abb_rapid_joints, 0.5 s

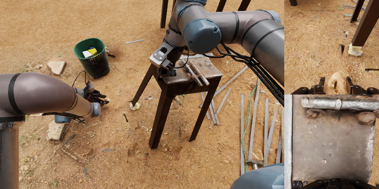R joints 92 -83 93 -97 -78 -105, 518 -56 456, -7 22 -97, -96 -29 0, 1. L joints 92 -30 97 -178 -131 -118, 686 239 73, 29 -64 -71, -92 -39 -1, 42. Camera 78 34 961, 58 -3 -81, -5 -100 0
T_ROB_R: MoveAbsJ [91.6,-82.6,93.1,-96.8,-77.8,-104.9], vmax, fine, tool0;
T_ROB_R: g_MoveTo 0.7;
T_ROB_L: MoveAbsJ [91.5,-30.2,97.3,-177.9,-131.2,-118.4], vmax, fine, tool0;
T_ROB_L: g_MoveTo 42.3;

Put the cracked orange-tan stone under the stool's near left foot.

T_ROB_R: g_MoveTo 0.4;
T_ROB_L: MoveAbsJ [88.9,-35.0,106.8,-189.3,-127.7,-128.4], vmax, fine, tool0;
T_ROB_L: g_MoveTo 2.1;
